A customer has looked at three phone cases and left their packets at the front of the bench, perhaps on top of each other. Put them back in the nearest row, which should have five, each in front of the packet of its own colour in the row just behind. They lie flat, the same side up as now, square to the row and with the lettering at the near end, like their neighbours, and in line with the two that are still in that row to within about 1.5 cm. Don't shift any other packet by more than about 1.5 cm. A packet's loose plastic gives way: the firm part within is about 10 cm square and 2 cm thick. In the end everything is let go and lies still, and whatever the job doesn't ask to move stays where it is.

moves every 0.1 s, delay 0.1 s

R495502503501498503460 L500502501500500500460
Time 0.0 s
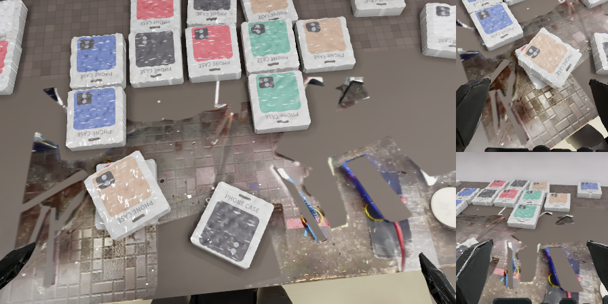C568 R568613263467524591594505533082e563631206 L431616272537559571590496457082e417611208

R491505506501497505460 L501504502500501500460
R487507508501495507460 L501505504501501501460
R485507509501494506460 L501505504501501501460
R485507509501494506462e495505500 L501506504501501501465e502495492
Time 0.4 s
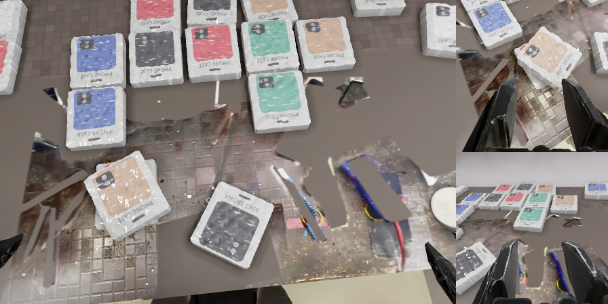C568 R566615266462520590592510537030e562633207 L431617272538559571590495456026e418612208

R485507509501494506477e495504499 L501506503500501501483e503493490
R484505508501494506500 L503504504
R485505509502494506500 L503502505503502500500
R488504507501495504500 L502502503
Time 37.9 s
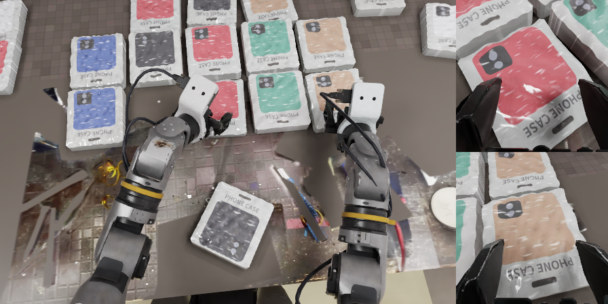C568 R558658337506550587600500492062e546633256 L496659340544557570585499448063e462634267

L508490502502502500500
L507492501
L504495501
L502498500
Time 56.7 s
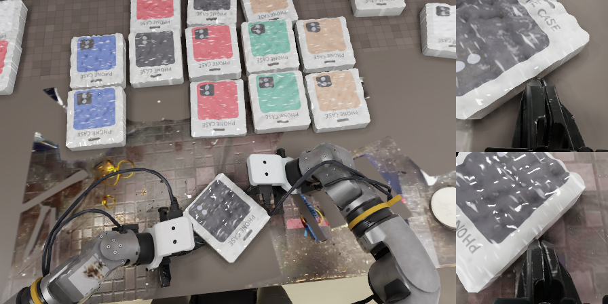C568 R513668297432573492490502600000e558623257 L491666274575564517522500402000e425635235

R494501495 L507503502
R494498495 L506502502
R495497496 L505503501
R493497494 L506502502
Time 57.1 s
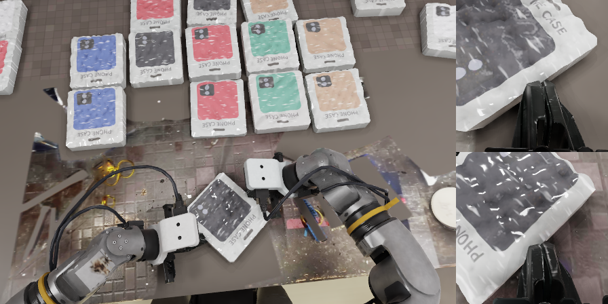C568 R512669296432573493491501600000e558624256 L493667276575564516521500402000e426636237

R493497494 L505501501
R491495493499497502500 L505498501
R490492492499496503500 L505495502
R490485492499496503500 L505487502
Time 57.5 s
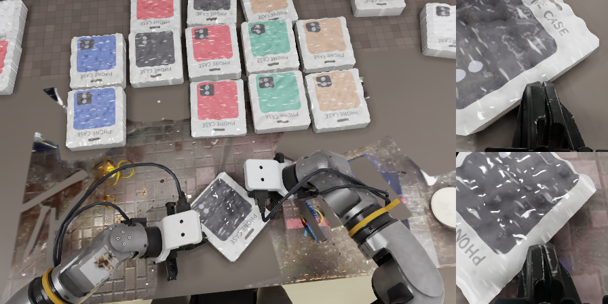C568 R512669296434575495493500600000e559623255 L493667276574566515521498402000e427636239

R490478492499496503500 L505480502
R490481493498496503500 L505482502
R489488493498496503500 L504489502503500498500
R489493493498496504500 L504494501503500498500
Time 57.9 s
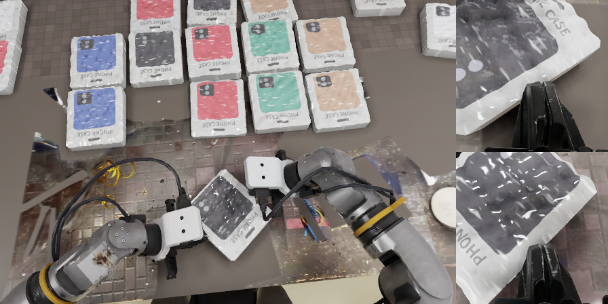C568 R512665296434575496494500600000e560622255 L494664276574566514521497402000e427636241

R489494493499496504500 L504495502503500498500
R490494493499496504500 L505495502503500498500
R490494493499496504500 L505495502503500498500
R490495493498496504500 L504496502503500498500
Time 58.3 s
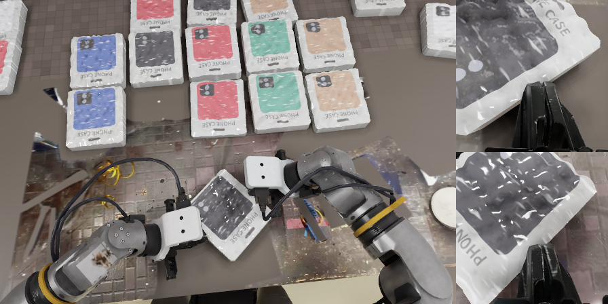C568 R512664296434575496494500600000e560622256 L494663276573566514522497402000e427635241

R490495493498496504500 L504496502503500498500
R487495495498497504500 L500496506503500498500
R483495497499498504500 L495496509503499498500
R482495499499499504500 L491496512503499498500
R485495498498498504500 L495496511503499498500
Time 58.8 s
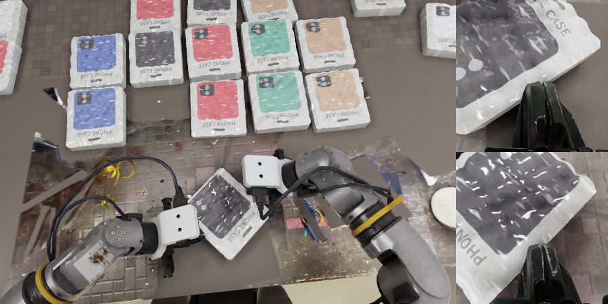C568 R510664296433575497495500600000e560622256 L492663277574566514522497402000e426635240

R485495498498498504500 L495496511503499498500
R484496498498498504500 L492496513503498499500
R482496499498499504500 L489496515503498499500
R482496499498499504500 L489497515503498499500
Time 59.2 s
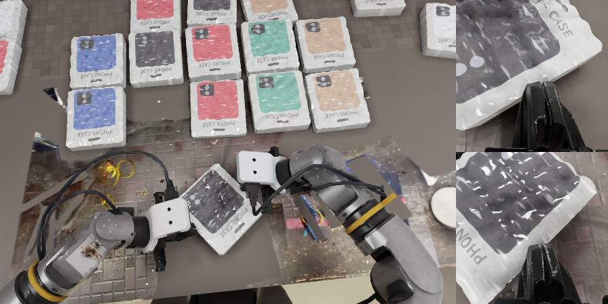C568 R508664298432574499498500600000e558623257 L488663280574566515523497403000e425633240

R483496498498498504500 L491497514503498498500
R483496498498498504500 L491497514504498498500
R482496498499498504500 L490496514504498499500
R481495498499499504500 L489496515504498499500
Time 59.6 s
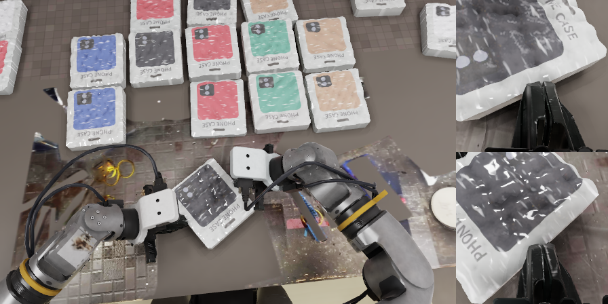C568 R505665300431573501501500600000e556624258 L484663284574566516525496403000e424632240

R481495498498499504500 L489496515503498499500
R482495498498498504500 L490496515503499499500
R481495498499498505500 L490496515504499499500
R481495499499498505500 L490496515504499499500
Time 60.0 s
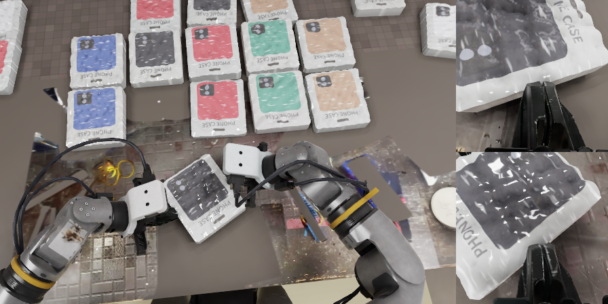C568 R502665301431572503504500600000e554624259 L480664287573566517526496404000e423631240

R480494499499499505500 L490496515504499499500
R480494499499499504500 L490496516504499499500
R481494499499499504500 L491496515504499499500
R480493499499498504500 L490496515504499500500
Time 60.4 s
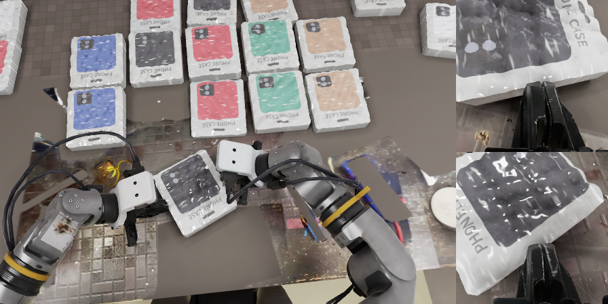C568 R499666303430571506508500600000e551625260 L475664291573565519529497404000e423630241

R479493499499498505500 L490496514503499500500
R479493500500498505500 L490496515503499499500
R478493500500499505500 L490497514503499499500
R479493500500499505500 L491497513503500499500
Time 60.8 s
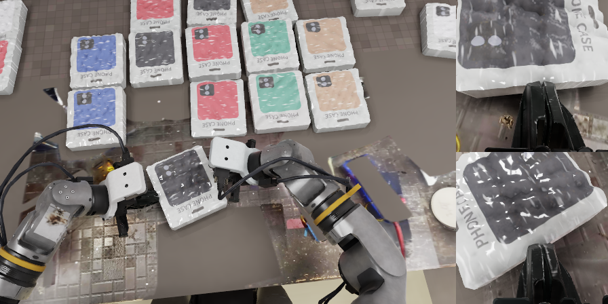C568 R496666304429570507510501599000e549626261 L471664295572566521530497405000e423629242

R479493499500499505500 L492496513
R479492500500498505500 L492496513502500499500
R478492500500498504500 L492498512
R478492501500499504500 L492499512502499499500
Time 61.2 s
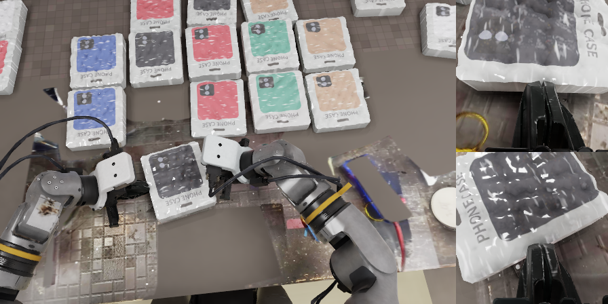C568 R492666306428569509513501599000e546626262 L466663299572566523532498405000e423628244

R479492500500499504500 L493499511
R479492501501499505500 L493499511
R478492501501499505500 L493499511
R478492502501499505500 L493500511501500499500
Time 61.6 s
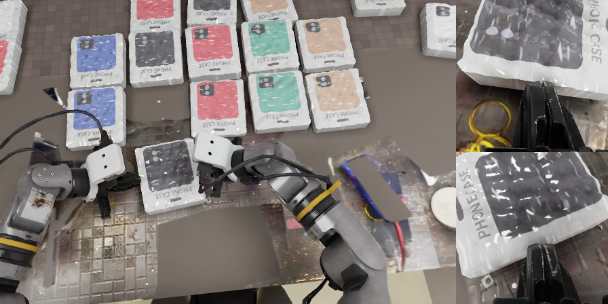C568 R488667307427568512517502599000e542627263 L461663304571565525534499406000e424628246

R478492502501499504500 L493501511
R481496501502498504500 L496505508
R484500499502497504500 L499510504
R487501498502497503500 L502511500
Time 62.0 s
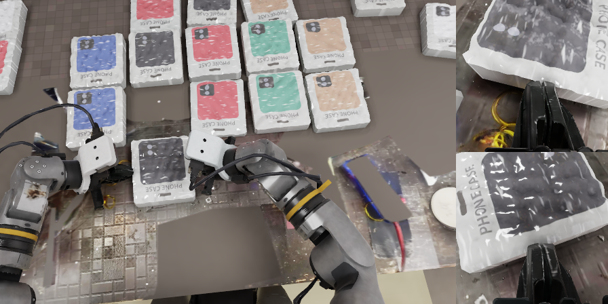C568 R485668308427567513519502598000e540627264 L458665307571565527536499407000e425628248

R490503497502497503500 L502511499
R494501497501497502500 L501507498
R498500496501497502500 L499504497
R501499496500497501500 L495503497
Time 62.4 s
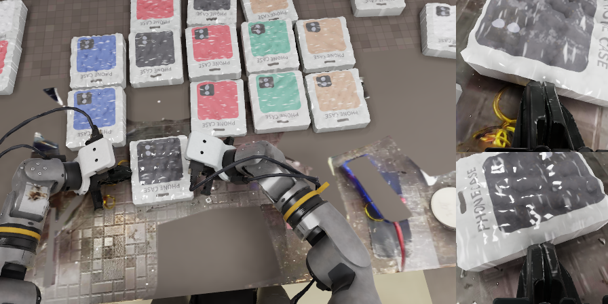C568 R484669309425565514519501598000e539628263 L457667307572564527535500406000e426629249

R504498497500497501500 L493502497
R507485499 L494489498500498500500
R508474499 L497476499500496500500
R508472498 L507473499500489500500
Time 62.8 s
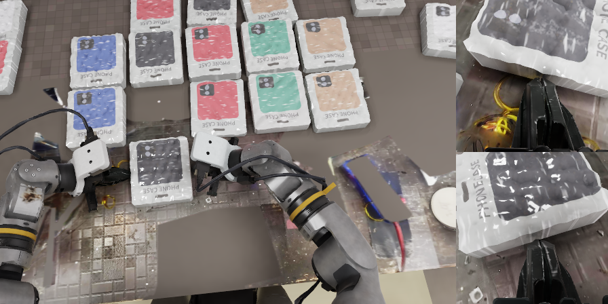C568 R487668308425565512517501599000e541627263 L454666306571565527536500407000e425628248

R507475498 L516477500500483499500
R505481499 L517484499500484499500
R503486500e503500499 L512488500500488499500
R501489500e501501499 L507492500500492500500
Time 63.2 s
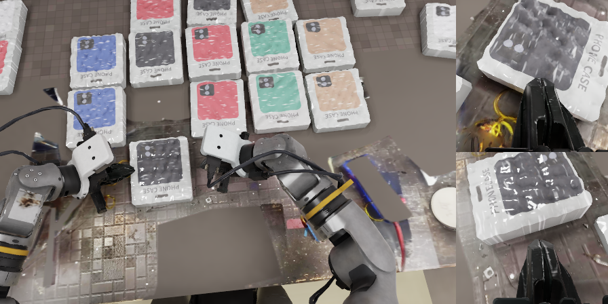C568 R491662308425565511517502599000e546626263 L458659307566564539551499414000e422627243

R503492501 L506494499500493500500
R502493500 L505496499500494501500
R502494500 L505497499500494500500
R502495500 L505497499499495500500
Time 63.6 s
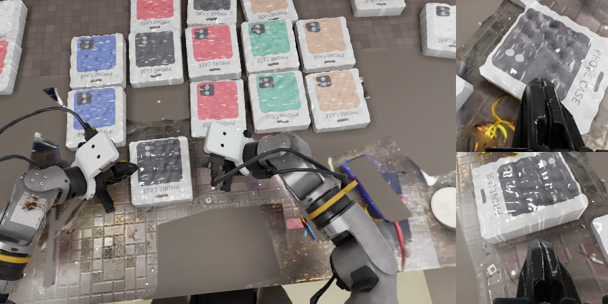C568 R492660308424564511516502599000e547626262 L460657307561564545559500419000e422627242

R502495500 L505497498499495500500
R502495500 L505497498500495500500
R501494500 L505497499500496500500
R501494500 L505498499500496500500
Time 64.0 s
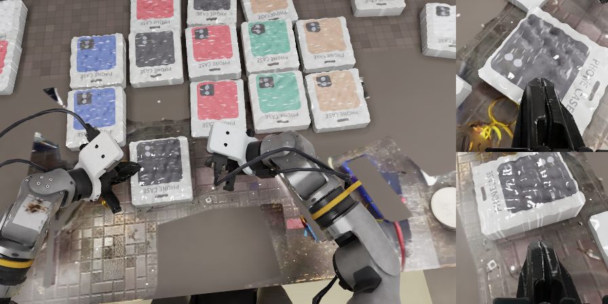C568 R494659308424565512517502599000e548625262 L462656307559565548564500423000e422628242

R501494500 L505498499500495500500
R501494500 L505496499500495500500
R501494500 L504497498500495500500
R501494499 L504498498499495500500
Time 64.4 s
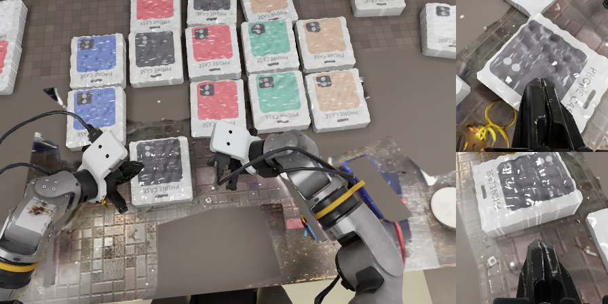C568 R495658308425565512517501599000e549625262 L463655307556565552569500427000e423629242

R501494499 L504498499500496500500
R500495499 L503500499
R499496500 L502499499
R498497500
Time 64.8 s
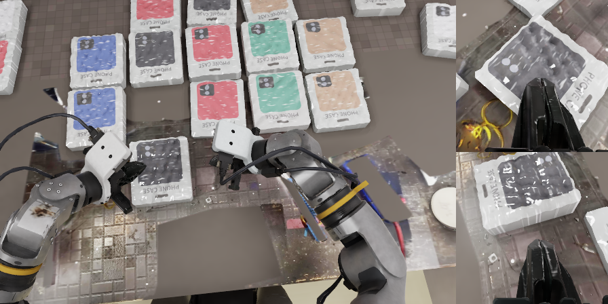C568 R496658308425565512516501599000e549625262 L464654307554565554571499430000e424630242

R498497500
R498497500
R498497500
R498497500
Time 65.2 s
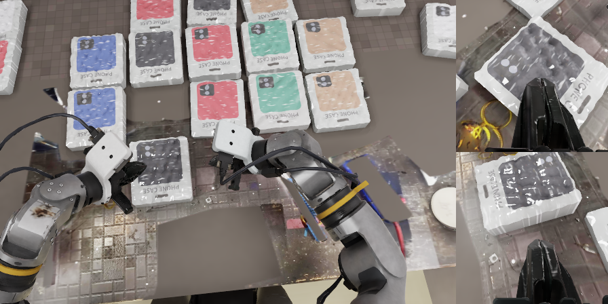C568 R496658307424564511516502599000e549625262 L464654307554565554571500430000e424630243

R499498501
R499498501
hold
hold
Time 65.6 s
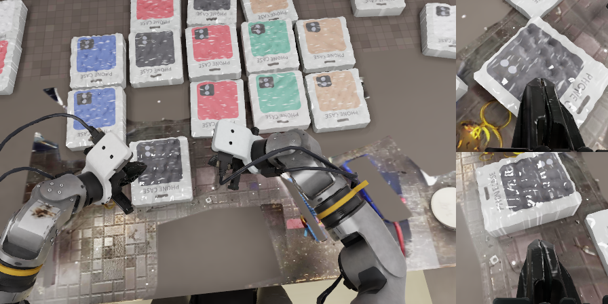C568 R495657308424564511516501599000e549625262 L464654307554565554571500430000e424631242

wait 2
L504504500502493498540
L509509500504486497540
L512511499505482496540
L511509501506480497532
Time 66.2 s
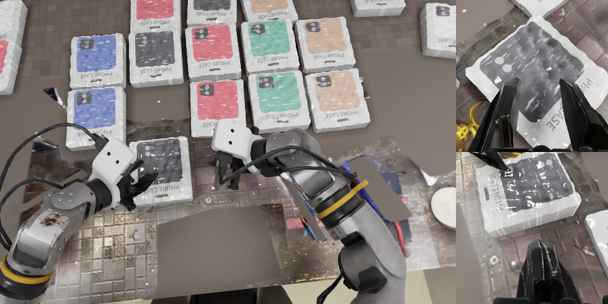C568 R495657308424564511516501599000e549625262 L467657307548561563580498440045e429637239

L509513501506482498519
L508517500506484499507
L504519501504491501500
L505519501503497501500
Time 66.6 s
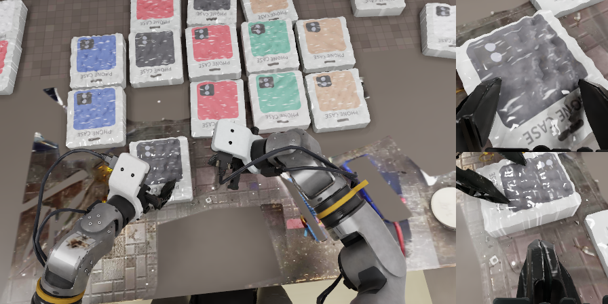C568 R495657308424564511516501599000e549625262 L469662306537556574590498457063e436645234

L502520501
L503522499
L501520508
L497519517495502501500
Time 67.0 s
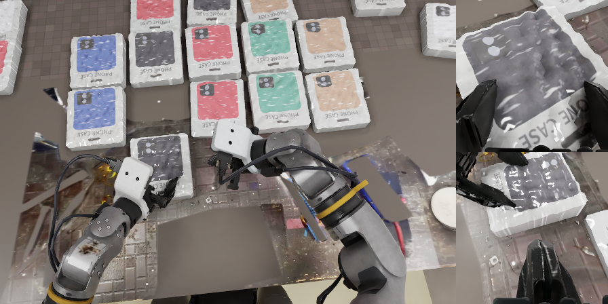C568 R495657308424564511516501599000e549625262 L470665310536549579591501458063e438646234

L494518525494501502500
L492519527493500502500
L492520526493500503500
L493520525493500503500
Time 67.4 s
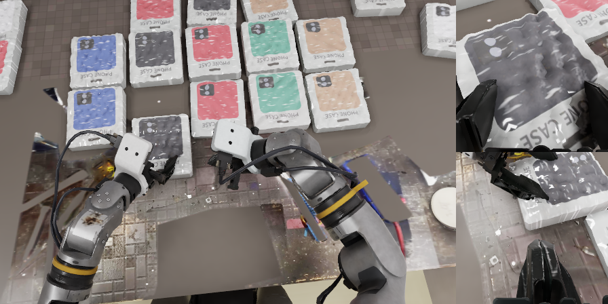C568 R495657308424564511516501599000e549625262 L468665321537549579591500458063e439644242

L494520522493500503500
L494520520493500503500
L495520517493500503500
L495520516493500503500
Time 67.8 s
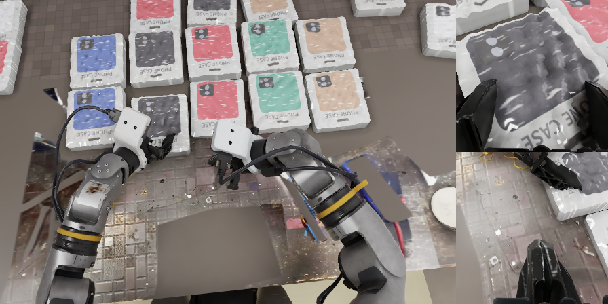C568 R495657308424564511516501599000e549625262 L467665334537549579591500458063e441640253

L496519513493500503500
L496518511493500503500
L497511503493500503500
L497504496494501502500
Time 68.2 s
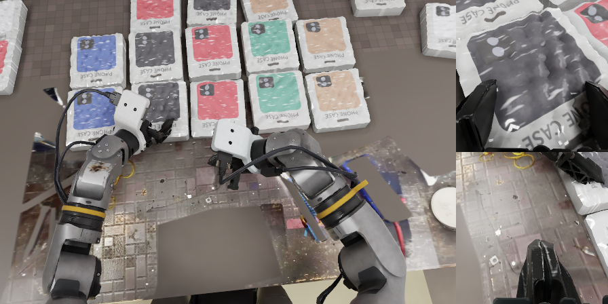C568 R495657308424564511516501599000e549625262 L466665340536550579591500458063e443637258

L498494493495501502500
L500486494496501502500
L502478497
L504471500
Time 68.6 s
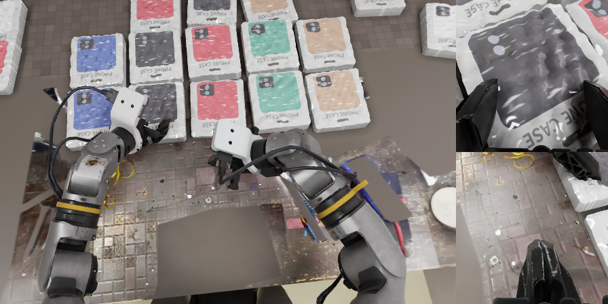C568 R495657308424564511516501599000e549625262 L464663338535556575591500458063e442636259

L504476502
L504487501
L503493501
L503493502
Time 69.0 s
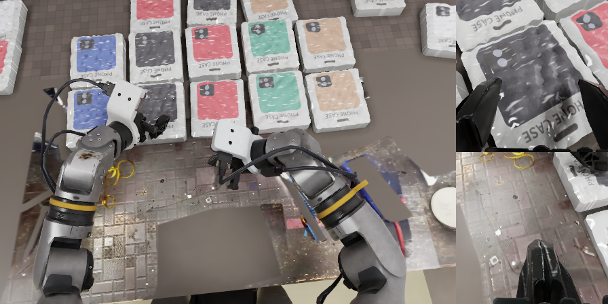C568 R495657308424564511516501599000e549625262 L465658338535556575591499458063e441634260

L502494502
L503494502
L503495502
L502497501
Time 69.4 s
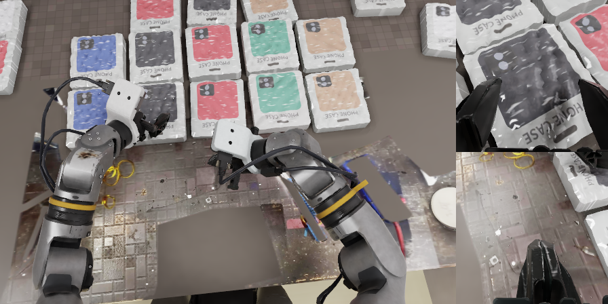C568 R495657308424564511516501599000e549625262 L465657339535556575591500458063e441634260

hold
hold
hold
R507494494500500501540 L494493495501500499518
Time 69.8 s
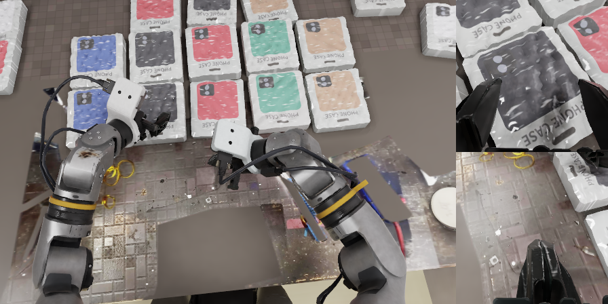C568 R495657308424564511516501599000e550625261 L465657339535556575590500457063e441634260

R513487489500500501540 L487487490501500499518
R520478479501500503540 L477478482502500498509
R523472473500499504540 L473473477
R525468470500499504539 L471469475503500497500
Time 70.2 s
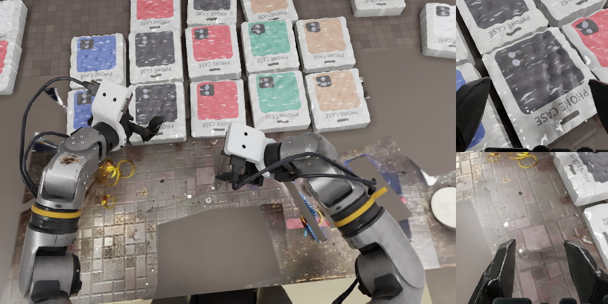C568 R503651302423563513517501599057e557623257 L457650334535554577591501458081e435633256

R525466470501499505524 L471468475503500497500
R521472474501499504509 L475473479503500497500
R517476479501499504500 L479477483502500497500
R509486488 L488487490
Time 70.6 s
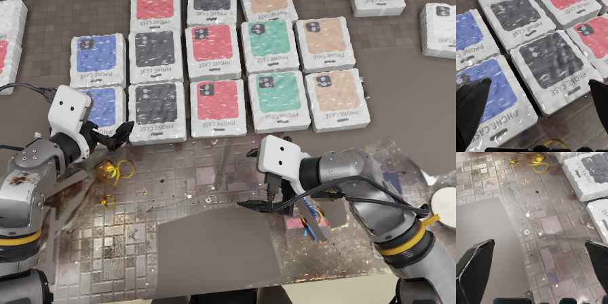C568 R511641294420559513516500599079e566621250 L449640326537550578590501457081e428630250

R505494494 L492495495
R501499498 L496500498
R502502499 L496502499
R503503500 L496503499
